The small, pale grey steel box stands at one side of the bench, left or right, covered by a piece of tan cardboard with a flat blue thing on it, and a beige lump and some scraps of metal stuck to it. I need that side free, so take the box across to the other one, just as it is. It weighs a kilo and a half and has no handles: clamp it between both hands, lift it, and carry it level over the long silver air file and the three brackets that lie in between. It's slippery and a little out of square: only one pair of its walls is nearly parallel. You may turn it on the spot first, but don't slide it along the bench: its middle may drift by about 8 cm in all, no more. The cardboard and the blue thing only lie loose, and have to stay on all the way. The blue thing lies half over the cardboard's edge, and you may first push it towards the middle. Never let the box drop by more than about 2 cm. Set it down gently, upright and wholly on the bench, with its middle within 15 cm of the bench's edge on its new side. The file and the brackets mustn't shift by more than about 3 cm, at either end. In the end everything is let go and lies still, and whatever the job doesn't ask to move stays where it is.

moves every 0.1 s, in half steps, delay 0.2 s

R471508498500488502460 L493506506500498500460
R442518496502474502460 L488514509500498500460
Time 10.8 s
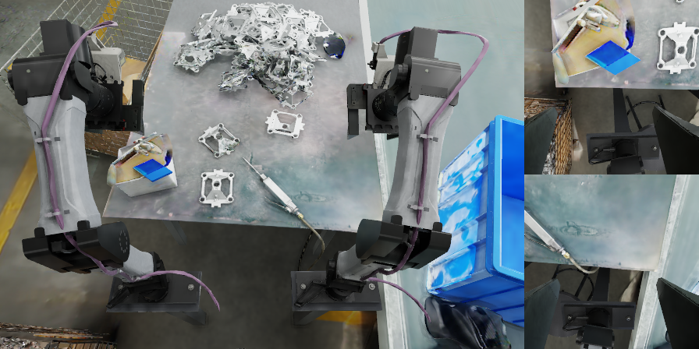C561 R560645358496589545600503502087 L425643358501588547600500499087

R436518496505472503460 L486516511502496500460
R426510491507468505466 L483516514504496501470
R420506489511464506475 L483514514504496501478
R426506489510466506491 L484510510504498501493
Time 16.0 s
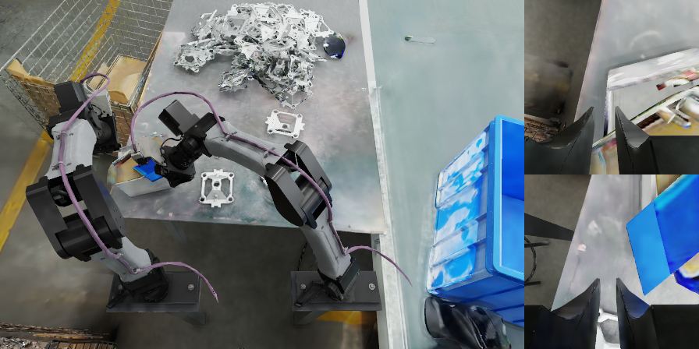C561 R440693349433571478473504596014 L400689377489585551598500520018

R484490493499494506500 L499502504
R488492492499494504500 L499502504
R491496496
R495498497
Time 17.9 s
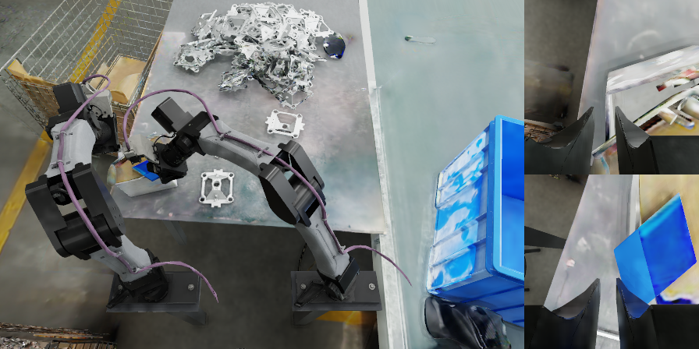C561 R433692352430568479470499595014 L400691377493586551599500513018

R493502514502506498500 L503502497
R491502516502506498500
R491502516502506498500
R493504516501506496500 L500494500
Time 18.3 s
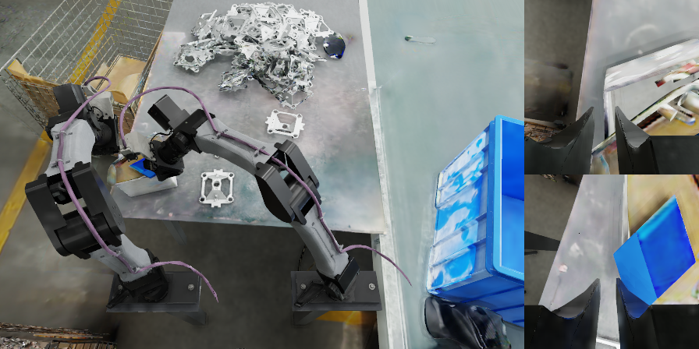C561 R431692354429568479470498595013 L400692376495587550599499512018

R493504516501506496500 L500494502
R495504513502506498500 L499492504
R498504511502506498500 L499494504
R502504510502506498500 L499492504
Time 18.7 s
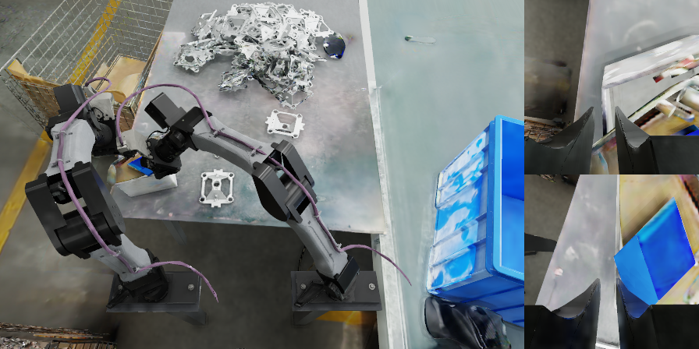C561 R430692355430568479470499595013 L401692376495587549599499512018

R502504510502506498500 L499494504
R502504508502506498500 L499494504
R500504508502506498500 L498496502
R502504508502506498500
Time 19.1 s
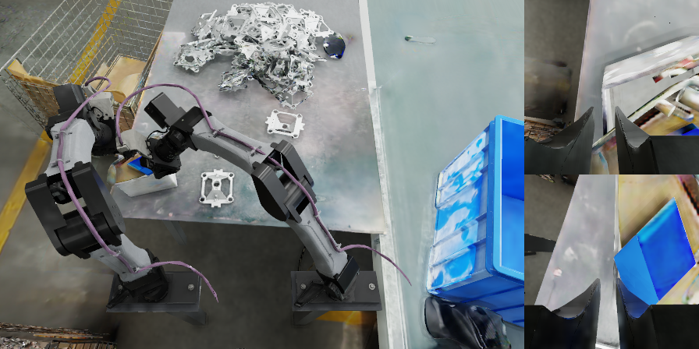C561 R430692355430568479470499595013 L401691376495587549599499512018

R502504508502506498500
R502504508
R501504506
hold
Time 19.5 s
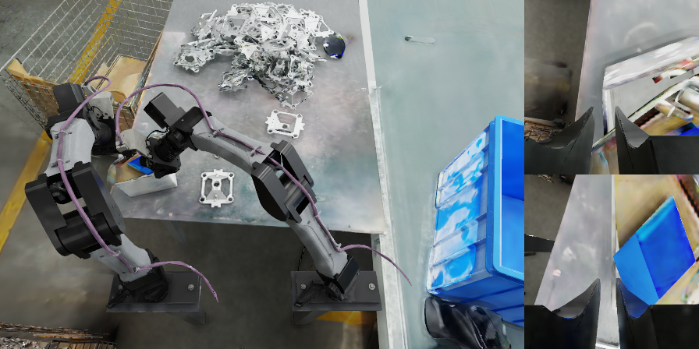C561 R430692356430569481473498596013 L400691376495587550599499512018

hold
hold
R500506498
R500508498
R503512495
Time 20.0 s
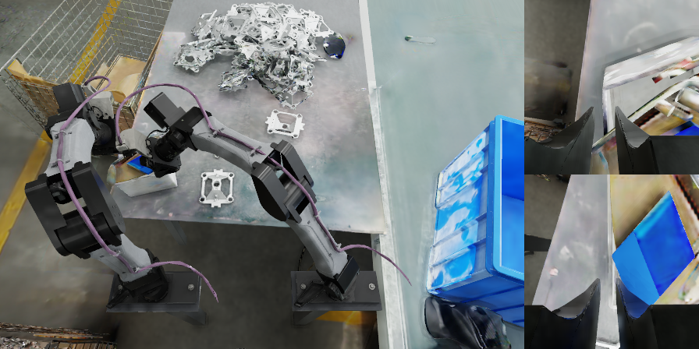C561 R430692356430569482473498596013 L400691376495587550599499512018

R505518495
R507522494
R507522492
R507524492
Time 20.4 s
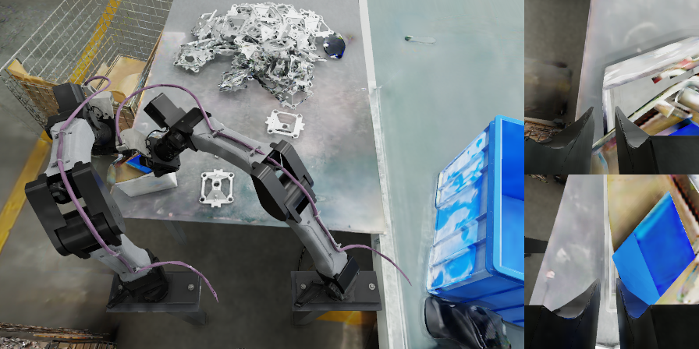C561 R429693357429568483474497596013 L400691376495587550599499512018

R507526492
R505526493
R505528493
R505530493
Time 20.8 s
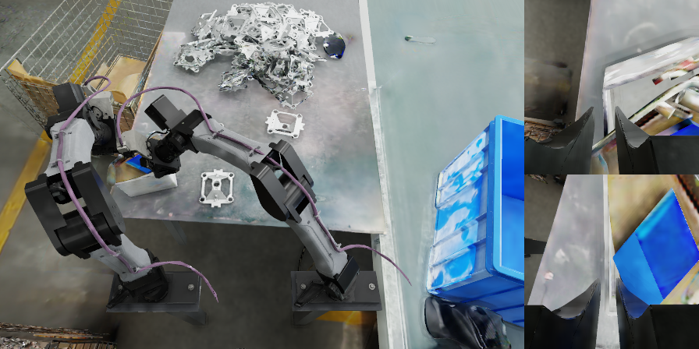C561 R429694357429568483474497596013 L400691376495587550599499512018

R505532493
R505532493
R505532493
R507528492
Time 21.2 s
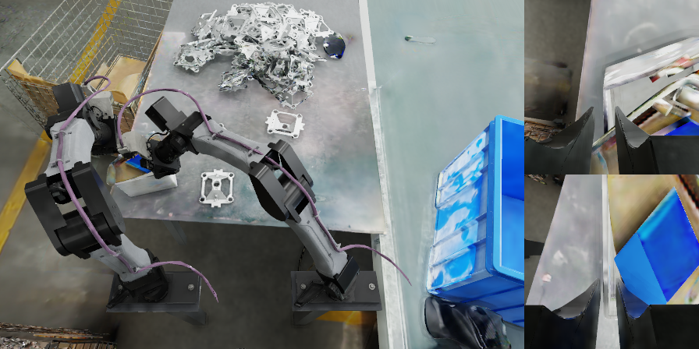C561 R429695357429568483473497596013 L400691376495587550599499512018

R507526492
R508524492
R508520492
R508520492
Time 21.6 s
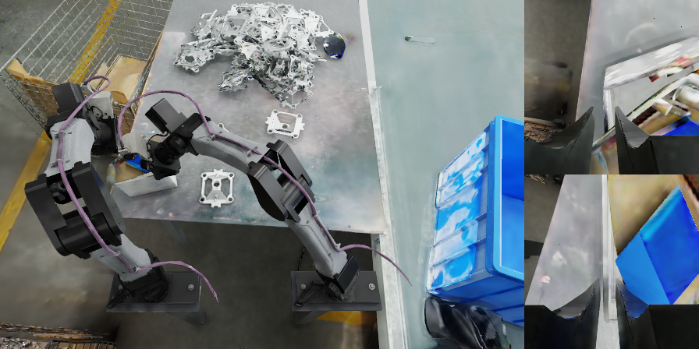C561 R428697357429568483473497596013 L400691376495587550599499512018

R507518492
R508516492
R509516494
R509514494
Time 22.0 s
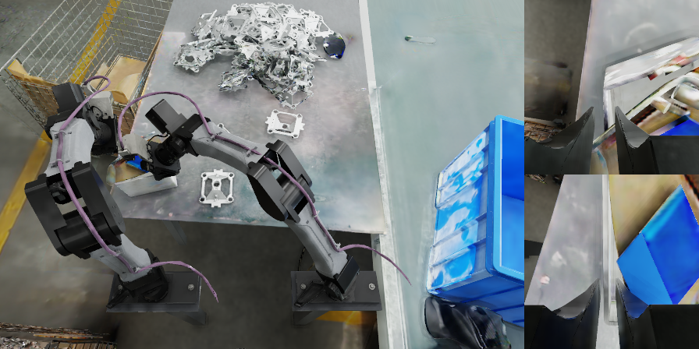C561 R428697356429568483473497596013 L400691376495587550599499512018

R509512496
R510512498
R510510498
R508510498
R506508499
R506508499
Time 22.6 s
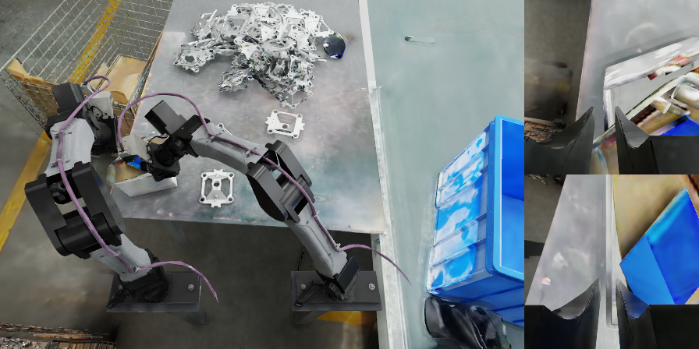C561 R428698356429568482472497596013 L400691376495587550599499512018

R506508499
R506506499
R506506501
R506506501
R506506501
R506506501
R506506501
R506506501
R506506501
R502502502500500498486 L500504498
R498500502500500500486 L497508497
R500500498496500499495 L496512493
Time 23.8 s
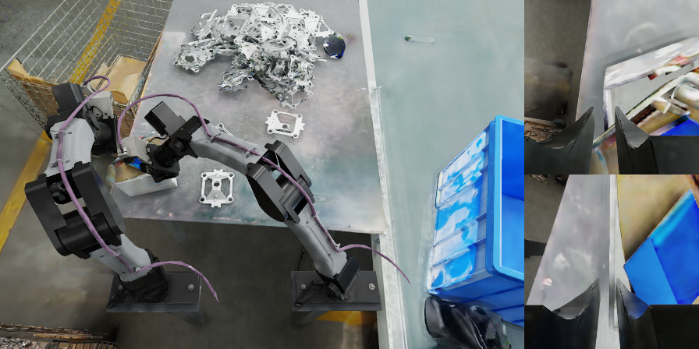C561 R427698356428568483472495596005 L400691376495587550599499512018

R500500498 L493516487
L494516483
L497516478
L502510479
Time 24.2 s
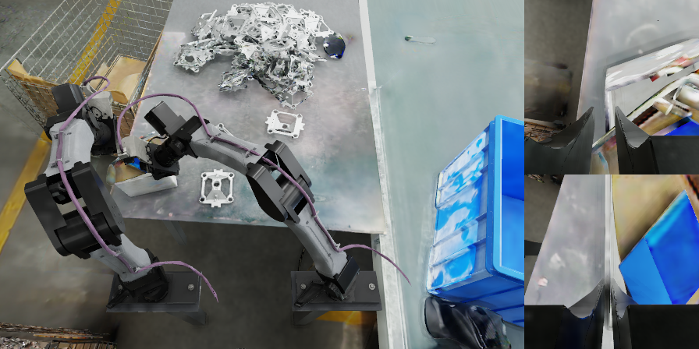C561 R427698356428568483472495596004 L400692376495587550599499512018

L504508479
L504510483
L503514487
L502520491
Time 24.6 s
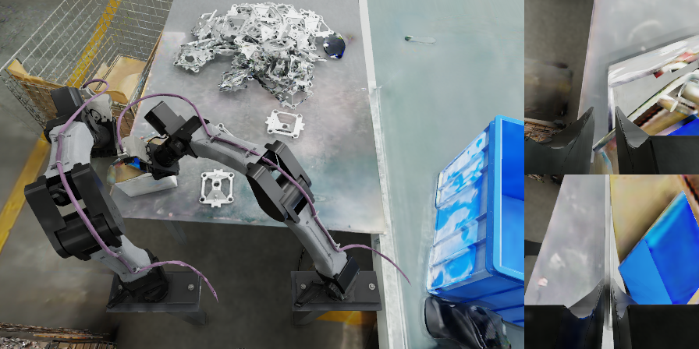C561 R427698356428568483472495596004 L399692375495586550599499512018

L501524496
L502528498
L502530500
L503530497
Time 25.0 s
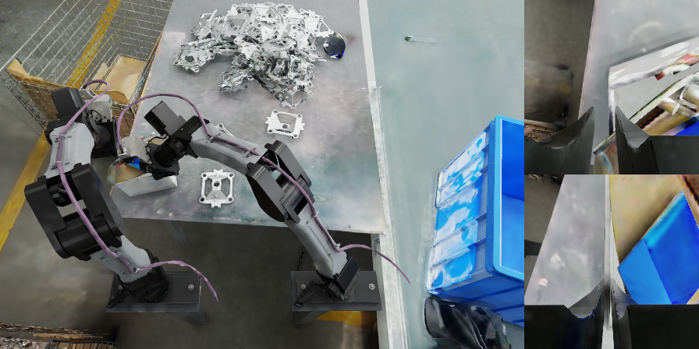C561 R427698356428568483472495596004 L399693376494585552599499512018

L503534497494500499500
L503536497
L501534496494500499500
L501536496494498499500
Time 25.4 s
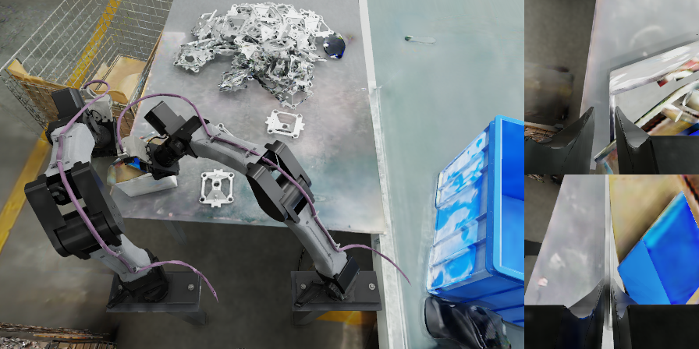C561 R427698356428568483472495596004 L399694377495585552599499512018

L500540498494498499500
L501536496492498500500
L500534492492498500500
L500528492492498500500
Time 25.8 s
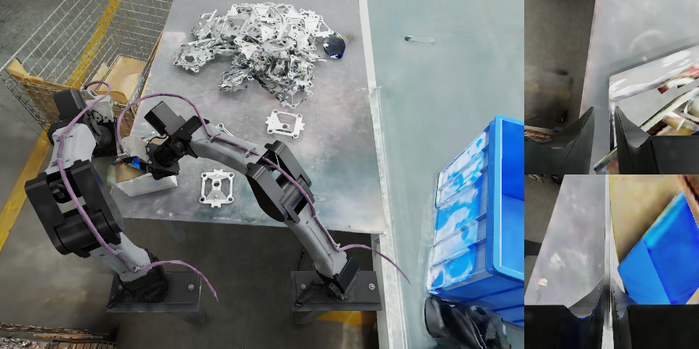C561 R427698356428568483472495596004 L399696378495585553599498511018

L500526490492498500500
L500526490492498502500
L500526490492498502500
L502524489492498500500
L502522489492498500500
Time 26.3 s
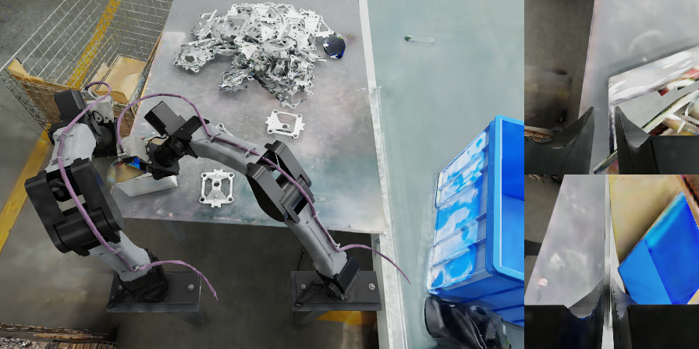C561 R427698356428568483472495596004 L399696378495585553599498511018

L502520489494498499500
L502520489494498499500
L502520489494498499500
L502518489494500499500
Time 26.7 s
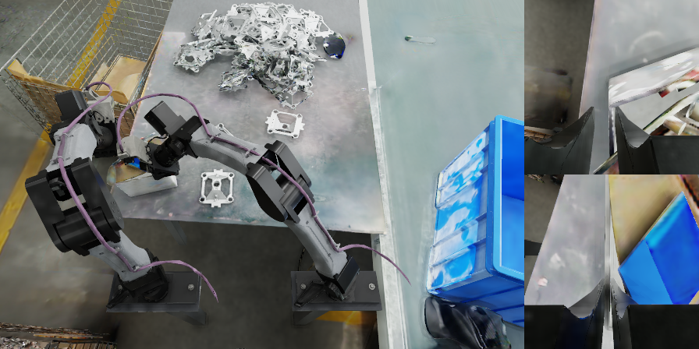C561 R427698356428568483472495596004 L399696378495585553599498512018

L502518489494500499500
L502518489494500499500
L502518489494500499500
L502518489494500499500
L502518489494500499500
L501518487494500499500
L501518487494500499500
L502518489494500499500
L501514487492498500500
L501510487489498498500
L500512482489498498500
L500512480490498500500
L499512476488496501500
L500512471488496501500
L499512469488496501500
L499514467488496501500
L499514466488496501500
L499514466488496501500
L499516469488496501500
L500514473490498500500
L499516478492498500500
L501516484492498500500
L501518485494498499500
L502520489494498499500
L503520487492498500500
L501522487492498500500
L501522487492498500500
L501520487492498500500
L503520487492498500500
L501520487492498500500
L501520487492498500500
L501520487492498500500
L501520487492498500500
